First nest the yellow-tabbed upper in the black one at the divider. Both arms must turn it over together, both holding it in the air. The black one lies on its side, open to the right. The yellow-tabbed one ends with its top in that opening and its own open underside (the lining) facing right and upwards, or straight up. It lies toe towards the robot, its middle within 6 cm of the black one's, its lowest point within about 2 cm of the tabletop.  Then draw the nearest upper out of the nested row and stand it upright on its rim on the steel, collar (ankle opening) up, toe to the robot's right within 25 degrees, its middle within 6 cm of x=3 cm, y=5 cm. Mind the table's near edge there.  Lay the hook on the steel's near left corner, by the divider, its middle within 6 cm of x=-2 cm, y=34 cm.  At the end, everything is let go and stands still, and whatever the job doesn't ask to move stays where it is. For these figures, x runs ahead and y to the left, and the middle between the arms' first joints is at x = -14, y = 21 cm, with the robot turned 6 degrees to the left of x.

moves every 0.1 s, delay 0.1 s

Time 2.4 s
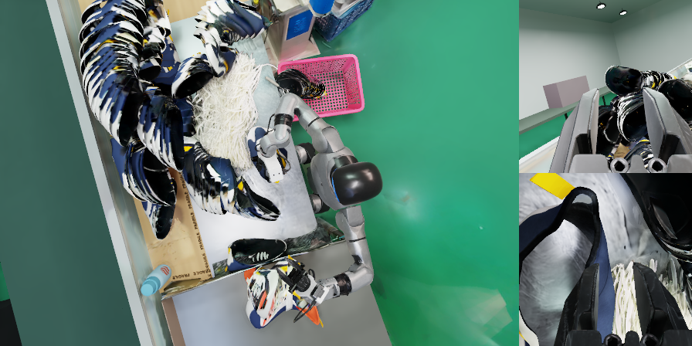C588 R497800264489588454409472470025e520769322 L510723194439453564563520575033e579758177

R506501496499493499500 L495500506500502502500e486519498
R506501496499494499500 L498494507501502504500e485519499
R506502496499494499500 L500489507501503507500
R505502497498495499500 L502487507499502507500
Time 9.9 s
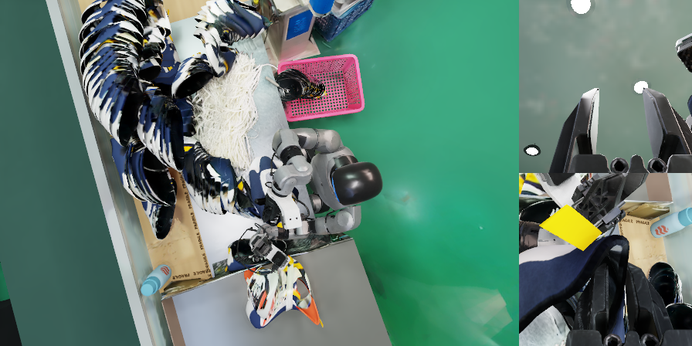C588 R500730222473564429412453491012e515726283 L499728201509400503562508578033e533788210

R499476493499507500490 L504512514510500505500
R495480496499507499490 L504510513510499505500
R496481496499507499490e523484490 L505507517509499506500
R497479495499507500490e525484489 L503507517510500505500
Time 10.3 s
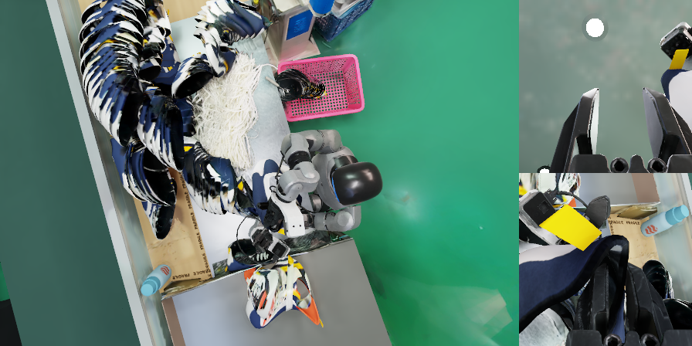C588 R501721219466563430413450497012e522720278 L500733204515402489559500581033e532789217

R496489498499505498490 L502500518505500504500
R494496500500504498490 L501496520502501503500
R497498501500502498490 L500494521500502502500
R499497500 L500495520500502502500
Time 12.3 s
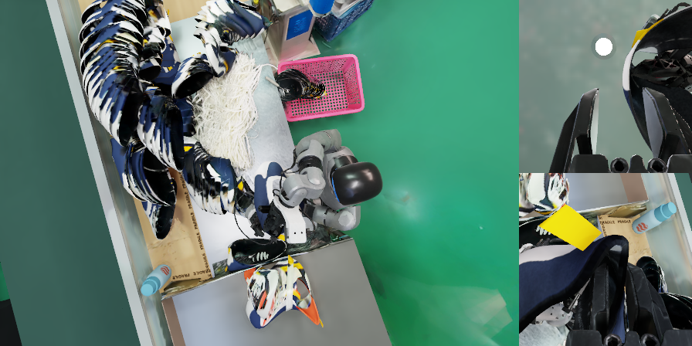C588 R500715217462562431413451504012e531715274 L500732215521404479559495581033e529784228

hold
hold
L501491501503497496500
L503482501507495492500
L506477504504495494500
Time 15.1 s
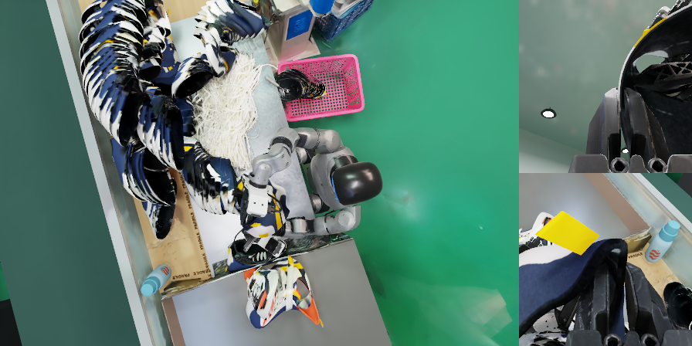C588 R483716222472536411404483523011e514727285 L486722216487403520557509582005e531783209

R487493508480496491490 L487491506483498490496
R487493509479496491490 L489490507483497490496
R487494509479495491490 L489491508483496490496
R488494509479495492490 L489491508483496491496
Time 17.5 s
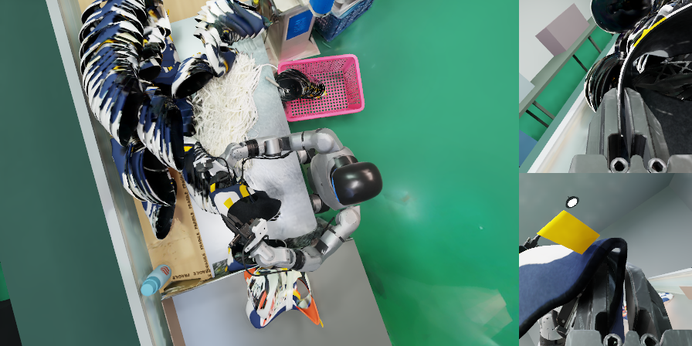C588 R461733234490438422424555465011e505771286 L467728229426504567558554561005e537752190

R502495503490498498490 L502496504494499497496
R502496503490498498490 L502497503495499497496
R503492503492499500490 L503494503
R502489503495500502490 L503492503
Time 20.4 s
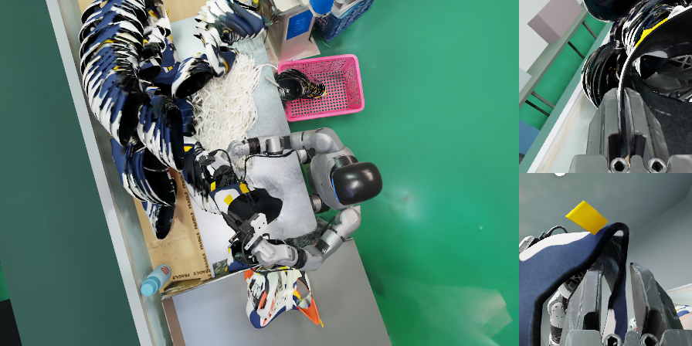C588 R462737241491430430427553457021e507777289 L467728231425513565560556557005e537748192

R500508508
R500508506
R500508507
R500508507
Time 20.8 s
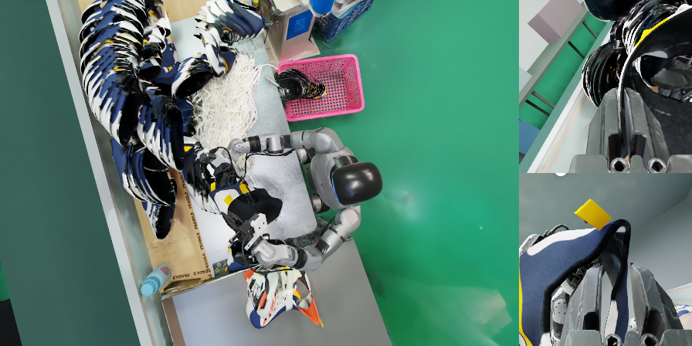C588 R463739243491429430427553456021e508778290 L467728231425513565560556558005e537748192

R499507506
R499505503
R498505502
R498505501
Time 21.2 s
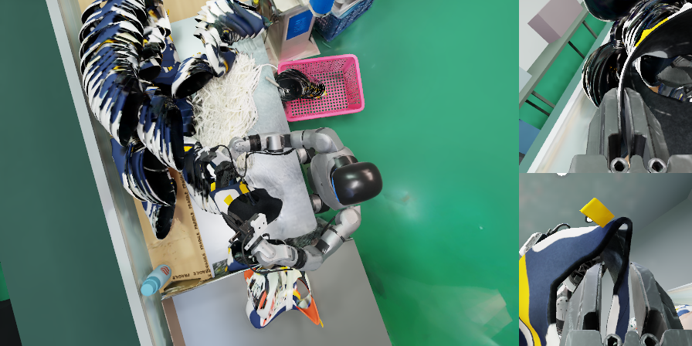C588 R463739245491429430427552456021e508778291 L467728231425513565560556558005e537748192

R498505501
R498505501
R498504501
R498503500
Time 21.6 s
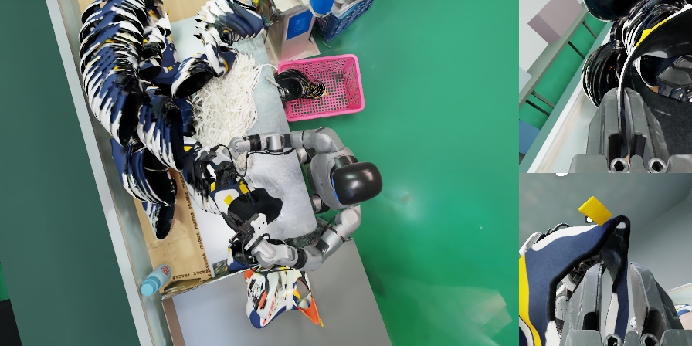C588 R463740245491429430427553456021e508779291 L467728231425513565560556557005e537748192

R499502500
hold
hold
hold
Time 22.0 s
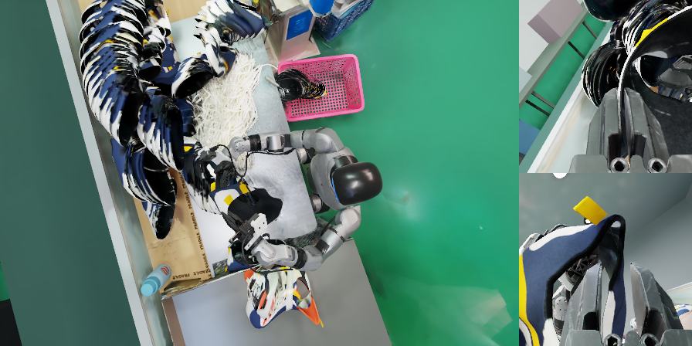C588 R463741245490429430428554456021e508779292 L467728231425513565560556557005e537748192

hold
R503503510501502503500 L500505502500494496497
R504507520502503505500 L499511503500488492497
R507501522504505509500 L501517503499485490497
R507494517505506512500 L503518503498485490497
R509493514506506513500 L505521499494485491497
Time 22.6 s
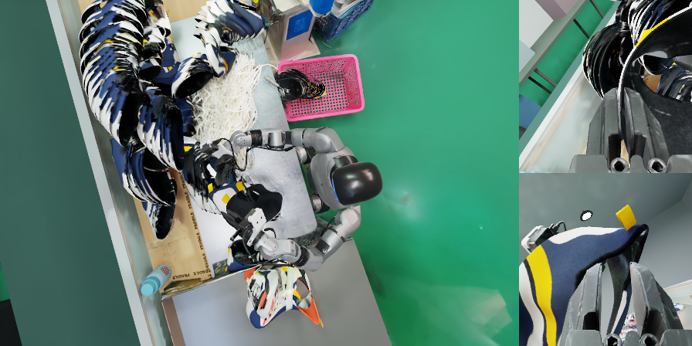C588 R464742251491431428423550461021e509780296 L466732231418520554555552565005e537747192

R508496515507506512500 L506522496492484492497
R508501514507505511500 L505523496489485492497
R509503513507505511500 L504524494487485491497
R509505509507505511500 L501522494485486491497
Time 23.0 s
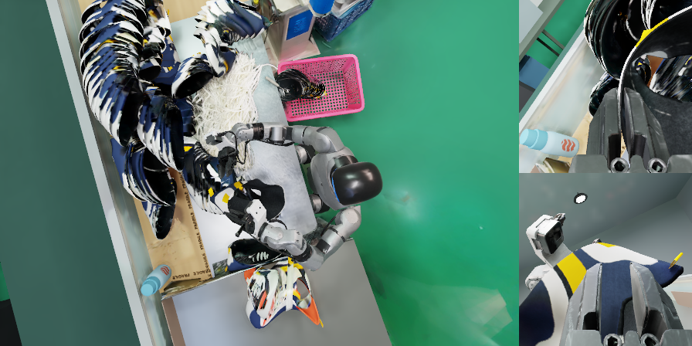C588 R467741256496435424414541469021e510780300 L468739230412532535548554570005e537746193

R510506507508505511500 L500522492484486490497
R510507505508504511500 L499519490483486491497
R510508504508504511500 L499516485483485493497
R509509502508504511500 L500514481482486494497
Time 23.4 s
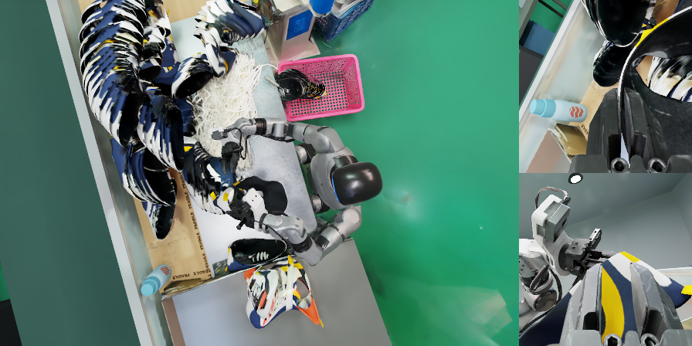C588 R470743259500441419408532476021e512780304 L469746229413547516545561565005e535741198

R509509501509504511500 L502513480482487493497
R509510500509504510500 L503513479481489492497
R509511498509504510500 L504515478481490490497
R509511497509503510500 L505515474481491490497
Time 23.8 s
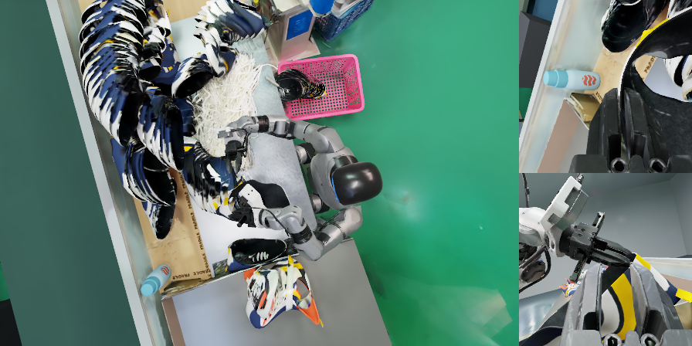C588 R474746259504449414404523482021e514781307 L470750225417556495544570556005e535737202

R508511496510503511500 L507514472481491489497
R508512496510503511500 L508514467482490489497
R508513496510504511500 L508513464482490490497
R508513497509503511500 L507519462485491490497e507492500
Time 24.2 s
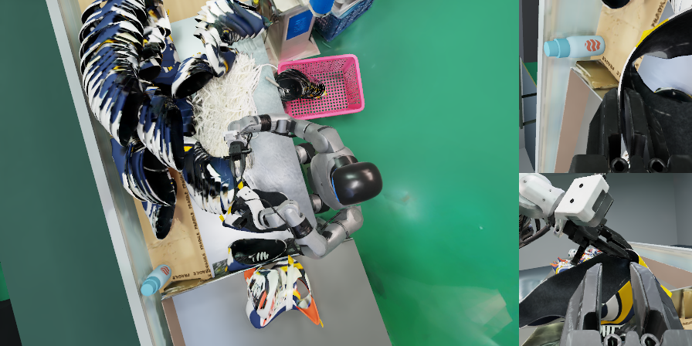C588 R477749257508459409402513486021e515782309 L473755217427564476550574544005e537732205

R507512497509503511500 L507523461486493490497e506496496
R505510498508503509500 L507523468491494491497
R505509498507503508500 L507524470492496492497
R505510498507502508500 L508527470493496491497
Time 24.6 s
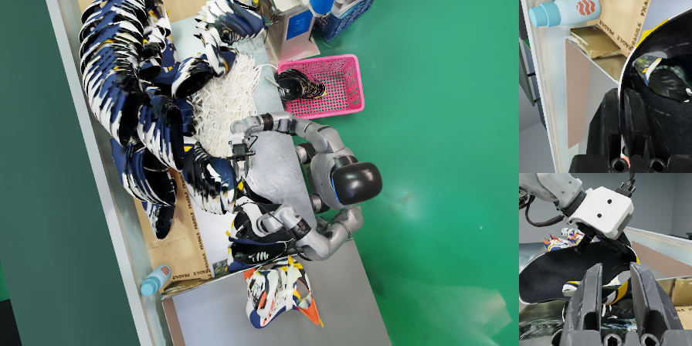C588 R480753255510469406401502489021e516783310 L476762206436567462556574537005e539731204

R504510499507502508500 L508528469494496491497
R501507500506502506500 L505518478495497495497
R501506501505502505500 L505513481495498496497
R501506501504502504500 L504512483495498496497
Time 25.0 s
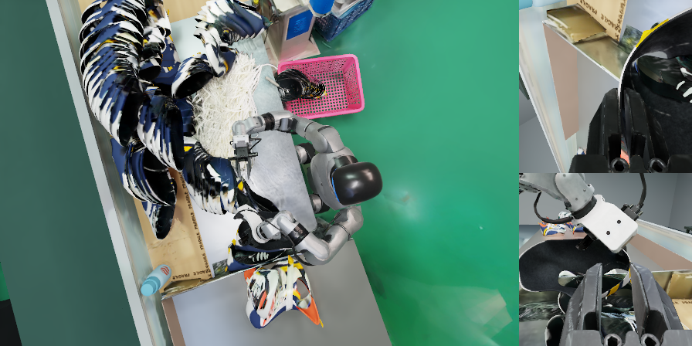C588 R482755254511476404401495489021e517783311 L479771198444571458562570535005e539733200

R501506501504502504500 L504513482496498496497
R500505501503502504500 L504511484497498497497
R500505501503502503500 L504508486497498498497e502498499
R499504502503502502500 L503506488497498498497e502497501
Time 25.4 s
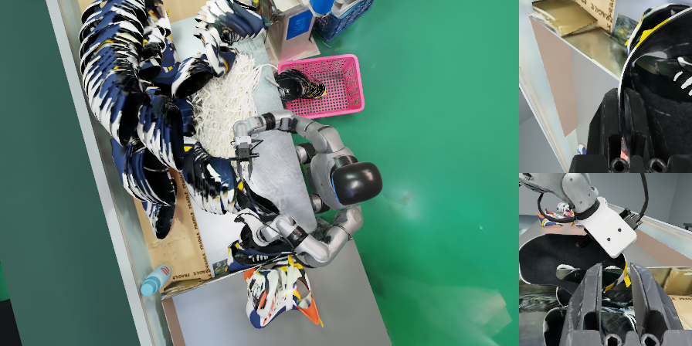C588 R483756254512479403401491490021e518783312 L480776194448572455565568533005e540734199

R499504502503502502500 L503507491498498498497
R498504502502502502500 L502505492498498498497
R499504502502502502500 L502504491
R498503502502502502500 L503505491498498498497
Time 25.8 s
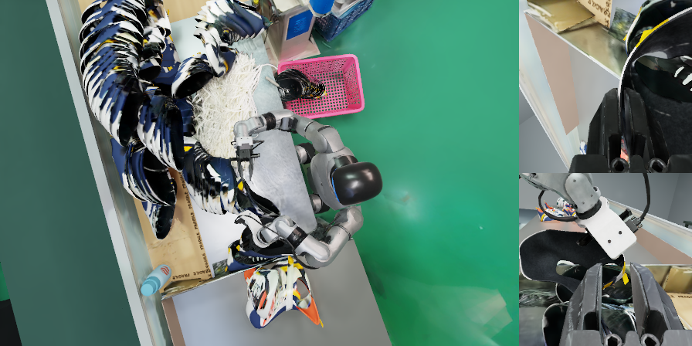C588 R484757253512481403401489489021e518783312 L481778192449573454567567532005e540734199

R498503502 L502505492
R498503502 L501503493
R498502503 L500501494
R497502503 L500499494
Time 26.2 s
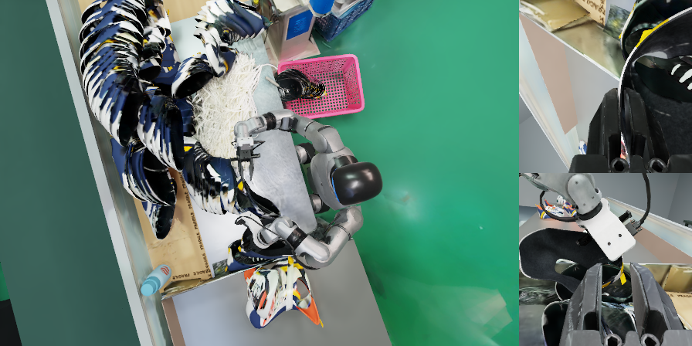C588 R484758253513483402401488489021e518783312 L482779192451574453568566532005e540734198

R497500502 L500499495
R498500502 L500499495
R498500501 L500499495
R499500501 L500499495
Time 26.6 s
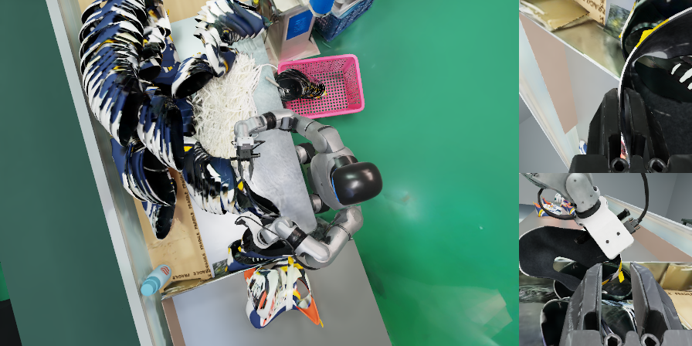C588 R484758254512483402401488490021e518783313 L482779191451573453568566532005e540734198

L499499496
L499499497
hold
hold
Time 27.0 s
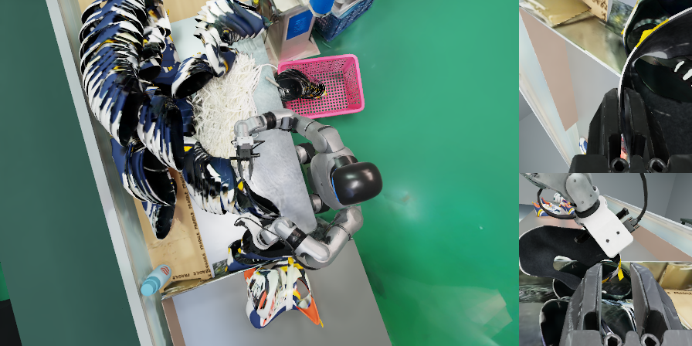C588 R483758254511483402401488491021e518783313 L482779190451573452567567532005e540734198

hold
L497508498497497501497
L495515495494494502497
L493519495495494504497
L494516496497495505497
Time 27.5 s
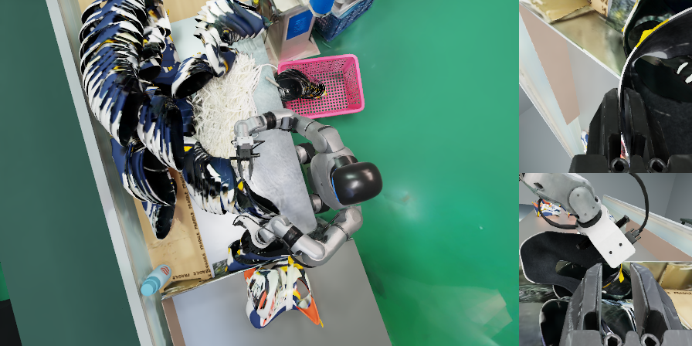C588 R483758254511483402401488491021e518783313 L480783189452570446566569531005e537738199

L495511499499497504497
L495507501500498505497
L495507500500499505497
L496507501501499505497e498504501
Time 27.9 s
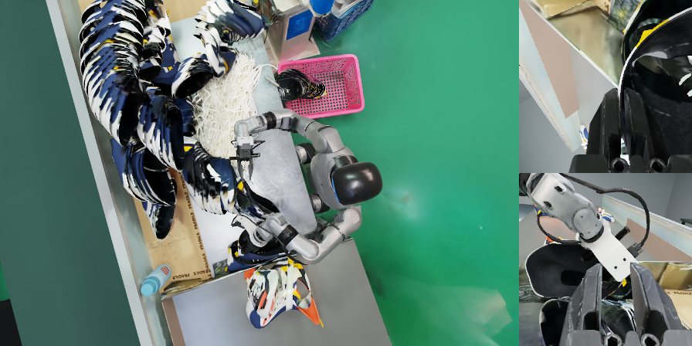C588 R483758254511483402401488491021e518783313 L479788187451565442561573531005e534744198

L496504501501499504497e499500502
L497505500502499504497
L497506500502500505496
L497506499503500506496
